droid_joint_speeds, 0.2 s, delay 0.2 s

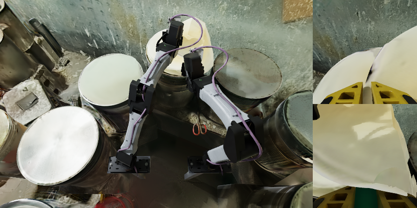R joints 20 84 66 -14 25 16, 432 -118 1045, 86 -14 -49, -17 -99 -1, 18. L joints -25 135 132 -19 -21 -6, 628 -28 1075, 94 -5 -34, -6 -100 -3, 9. Camera -122 45 1694, 46 2 -89, 0 -100 -2

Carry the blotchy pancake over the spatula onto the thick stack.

[0.13, 0.17, -0.11, 0.25, 0.03, 0.02, 1.00, 0.04, -0.05, -0.03, 0.01, -0.04, 0.01, 1.00]
